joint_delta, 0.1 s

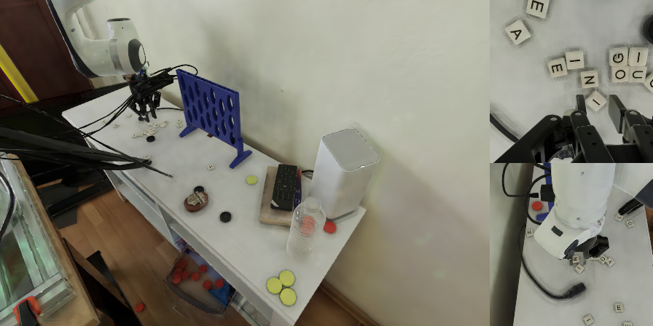R joints 5 51 19 -113 -39 159 -42, 503 277 39, 0 7 -100, -99 -13 -1, 28. Camera 186 -575 569, 50 52 -69, 70 -71 -3

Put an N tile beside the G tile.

R507507492516481474467499
